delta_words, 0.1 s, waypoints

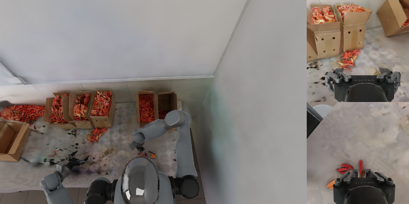R -110 1380 408, -7 99 -7, -69 0 72, 20. L -526 1254 357, 27 57 78, 95 0 -33, 102. Camera 1446, 0 83 55, 100 -1 0

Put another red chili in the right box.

R left 6 down 2 away 2 tipaway 0 close 1 L open 1
